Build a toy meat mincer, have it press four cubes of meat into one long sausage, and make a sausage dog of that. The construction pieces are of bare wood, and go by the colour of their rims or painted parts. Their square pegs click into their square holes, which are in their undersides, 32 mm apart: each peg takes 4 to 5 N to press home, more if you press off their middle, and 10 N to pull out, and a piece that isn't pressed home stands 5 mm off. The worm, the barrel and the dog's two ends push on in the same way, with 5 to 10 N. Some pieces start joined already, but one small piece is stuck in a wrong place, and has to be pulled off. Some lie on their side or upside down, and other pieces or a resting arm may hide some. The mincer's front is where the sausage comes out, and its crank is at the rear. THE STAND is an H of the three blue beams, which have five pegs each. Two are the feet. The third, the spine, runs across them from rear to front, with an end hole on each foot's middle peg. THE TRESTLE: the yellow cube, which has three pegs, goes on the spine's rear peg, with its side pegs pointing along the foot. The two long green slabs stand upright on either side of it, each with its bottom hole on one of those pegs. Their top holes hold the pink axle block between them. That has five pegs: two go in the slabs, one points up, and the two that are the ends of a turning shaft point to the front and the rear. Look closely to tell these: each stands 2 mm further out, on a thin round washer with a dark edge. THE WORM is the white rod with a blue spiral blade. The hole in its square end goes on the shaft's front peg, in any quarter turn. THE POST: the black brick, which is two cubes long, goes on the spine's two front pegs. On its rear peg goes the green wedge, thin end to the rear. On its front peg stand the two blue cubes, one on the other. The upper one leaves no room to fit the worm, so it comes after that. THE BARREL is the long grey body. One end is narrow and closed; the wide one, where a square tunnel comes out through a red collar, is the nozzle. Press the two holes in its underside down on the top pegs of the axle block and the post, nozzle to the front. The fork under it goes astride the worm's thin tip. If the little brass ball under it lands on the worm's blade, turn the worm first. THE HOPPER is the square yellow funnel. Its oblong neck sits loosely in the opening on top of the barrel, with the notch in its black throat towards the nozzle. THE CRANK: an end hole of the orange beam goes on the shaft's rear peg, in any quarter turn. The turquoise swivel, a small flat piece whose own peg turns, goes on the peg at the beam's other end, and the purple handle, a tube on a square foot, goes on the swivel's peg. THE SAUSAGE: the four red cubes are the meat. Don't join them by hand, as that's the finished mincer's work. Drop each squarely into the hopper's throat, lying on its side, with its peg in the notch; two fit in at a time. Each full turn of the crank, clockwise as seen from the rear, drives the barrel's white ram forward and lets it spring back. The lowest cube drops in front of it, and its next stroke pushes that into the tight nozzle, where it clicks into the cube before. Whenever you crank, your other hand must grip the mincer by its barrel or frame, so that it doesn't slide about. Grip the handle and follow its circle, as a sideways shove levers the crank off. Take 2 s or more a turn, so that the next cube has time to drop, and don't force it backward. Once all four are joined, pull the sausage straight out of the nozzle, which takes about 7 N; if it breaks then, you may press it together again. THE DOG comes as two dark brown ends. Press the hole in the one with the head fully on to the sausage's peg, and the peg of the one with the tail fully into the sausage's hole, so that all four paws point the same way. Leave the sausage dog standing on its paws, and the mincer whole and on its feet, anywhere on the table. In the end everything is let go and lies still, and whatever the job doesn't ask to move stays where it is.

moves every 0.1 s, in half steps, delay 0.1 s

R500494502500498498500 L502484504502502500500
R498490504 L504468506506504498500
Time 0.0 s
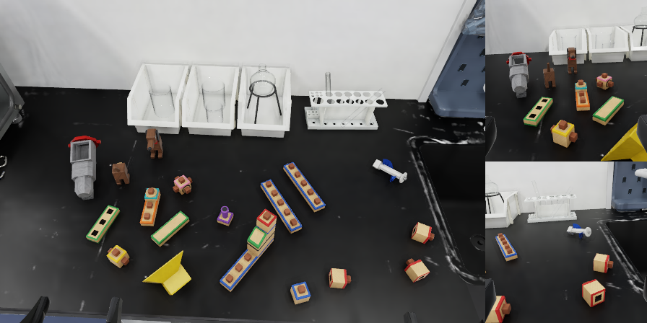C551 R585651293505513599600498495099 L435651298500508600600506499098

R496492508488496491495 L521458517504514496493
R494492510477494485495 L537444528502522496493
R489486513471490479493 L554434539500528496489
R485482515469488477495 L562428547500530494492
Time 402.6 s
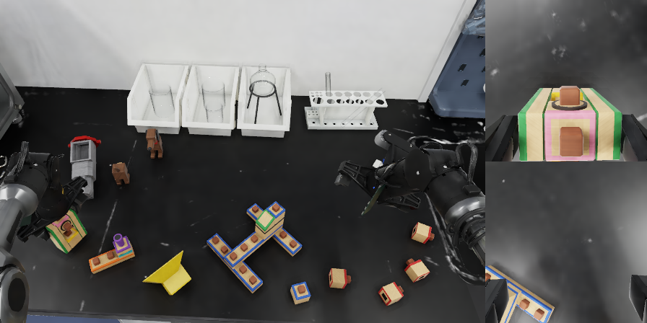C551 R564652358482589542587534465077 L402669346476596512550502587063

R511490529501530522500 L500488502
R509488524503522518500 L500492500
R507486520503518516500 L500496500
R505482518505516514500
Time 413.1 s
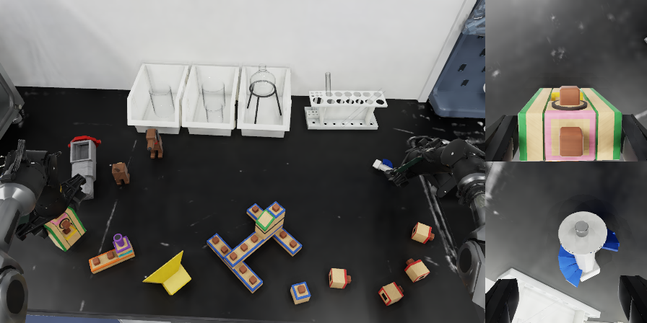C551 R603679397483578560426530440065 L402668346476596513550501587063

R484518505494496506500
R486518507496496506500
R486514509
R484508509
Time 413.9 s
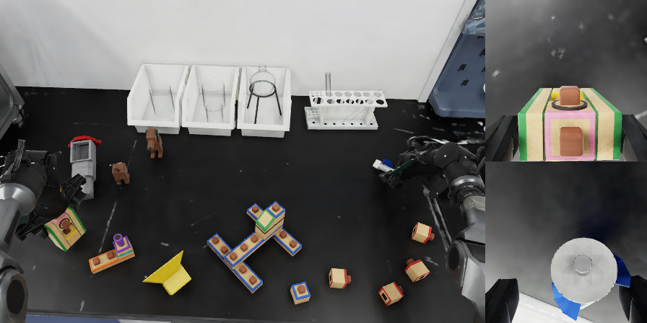C551 R602686401480579558426526439065 L402668346476596513550501587063

R482496503
R484492501
R486490499
R488488497
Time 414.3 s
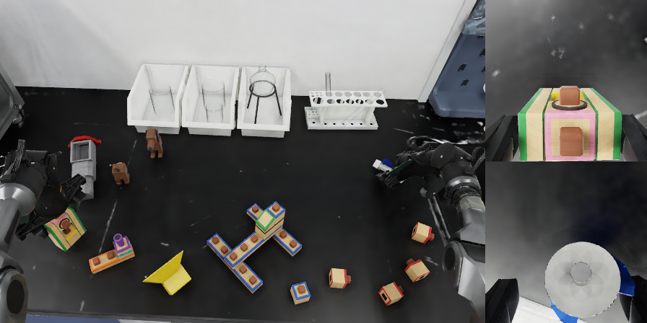C551 R601688402479579558425526439065 L402668346476596513550501587063

R490488494
R490488494
R490488494
R490488494
R490488494
R488488495
R490486494
R490488494
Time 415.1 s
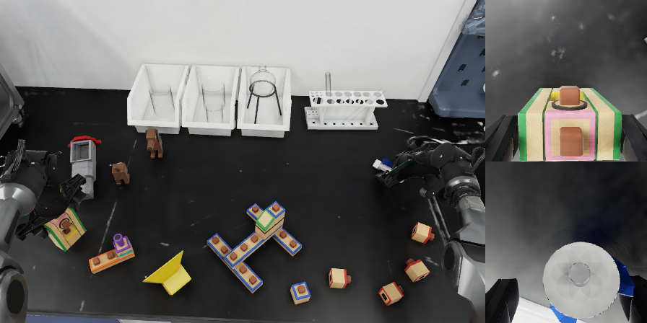C551 R601688402479579558425525438065 L402668346476596513550501587063

R492488496
R492488496
R490484496
R488482497498496500500
R488484497
R490484496
R492492496
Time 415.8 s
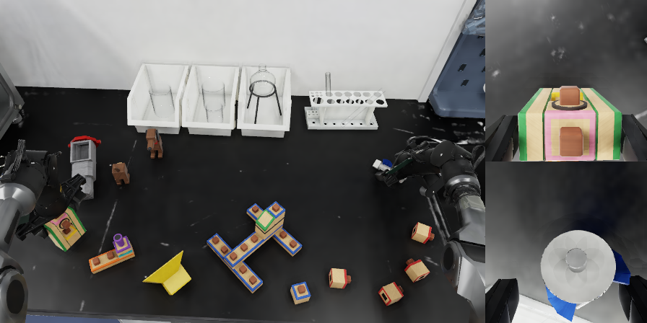C551 R600686402478579557426525438065 L402668346476596513550501587063

R494492496
R494492496
R494492496
R494494496
R494494496
R494494496
R494494496
R494492496
R494494496
R496494496
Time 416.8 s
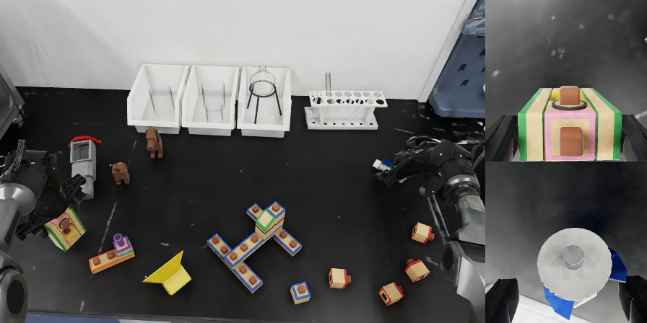C551 R600686401478579557426525437065 L402668346476596513550501587063

R498492498
R498494498
R498492498
R498492498500500500460
R498492498500500500460
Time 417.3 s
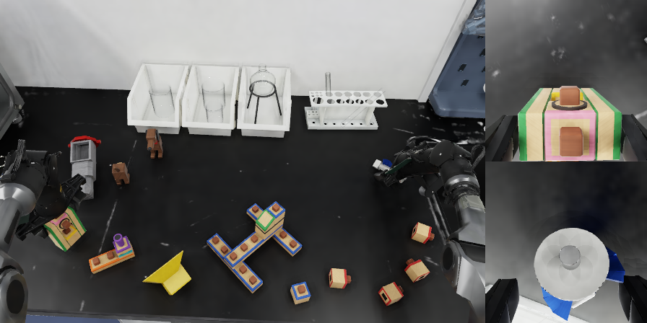C551 R600686401478579557426525437050 L402668346476596513550501587063

R498492498500500500460
R498492498500500500470
R498492498500500500473
R498492498500500500473
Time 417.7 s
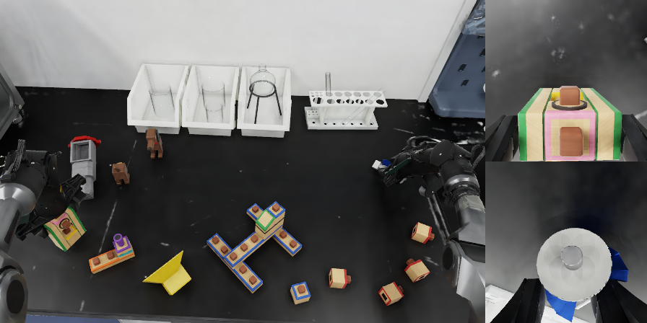C551 R600686401478579557426524437029 L402668346476596513550501587063

R498494498500500500473
R500494500
R500494500
R500494500
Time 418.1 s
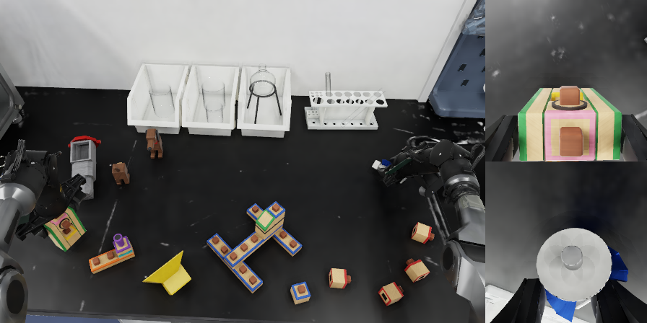C551 R599686401478580556426524437029 L402668346476596513550501587063

R500494502
R500494502
R500494502
R500494502
R500494502
R500494502
R500494502
R500494502
R500494502
R500494502
R500494502
R500494502
R500494502
R502494502
R502492502 L504492508502504500490
R502490500 L509484516506508500490
R498472492500498500490 L522464537512518503490
R495456484498496500490 L537448554518526505490
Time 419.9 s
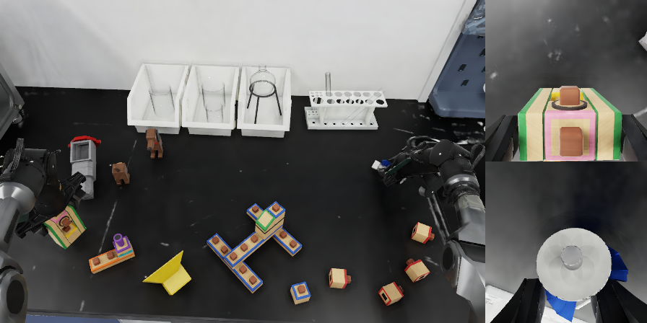C551 R599685401478580556426524437029 L402666348477596516552499585063

R482438459496490502490 L551432570524536507490
R471426439494484502490 L560424575528540509490
R469438437496484502490 L553434564524536509490
R471456447498486504490 L540450550520528507490
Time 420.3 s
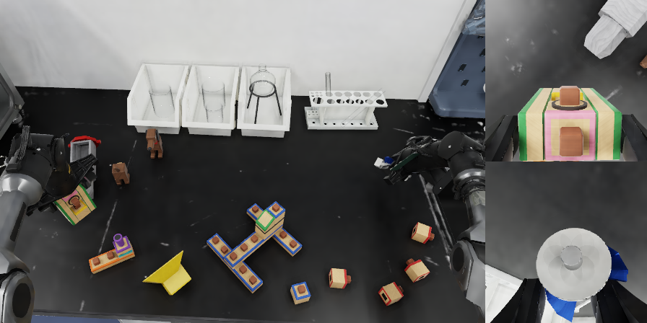C551 R596673393474581553431522432029 L410655358477592531568492573063

R476476459498490504490 L530464539514520505490
R481488469496492504490 L524470533512516503490
R485492475496492504490 L521474529512512503490
R485496479498494504490 L519482525510510502490
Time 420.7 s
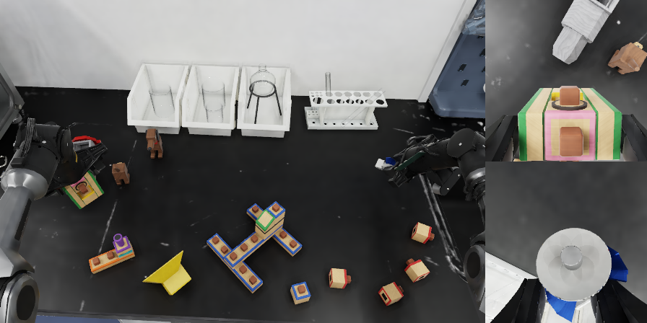C551 R593668387471581551433522429029 L413651361478590537574491567063

R487500485498494504490 L515486521510508502490
R487504487498496504490 L515486521510508502490
R489504488498496504490 L515486521510508502490
R489502486496496504490 L517482523510510502490
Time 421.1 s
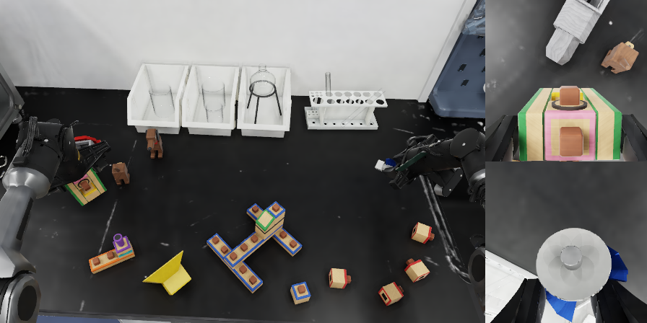C551 R592666385470581550435521427029 L415650362479590538575491565063

R489502486498496504490 L517480525510510502490
R489506488498496504490 L513484523510508502490
R492510492496496504490 L511488520508506502490
R494512498 L509494518508504500490
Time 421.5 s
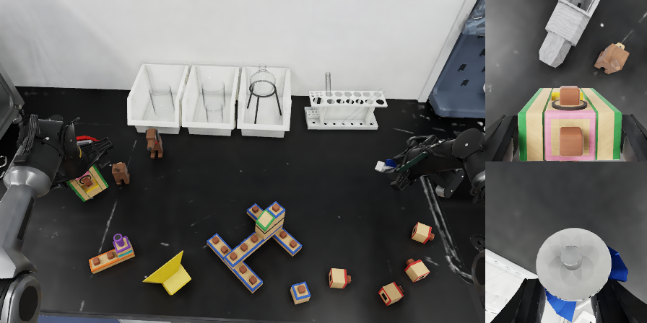C551 R591665383469581550436521426029 L416649363479589540577490563063

R494512500 L509494516508504500490
R494512500 L509494516508504500490
R494512500 L509494516508504500490
R494512500 L507494516508504500490
R496512500 L507494516508504500490
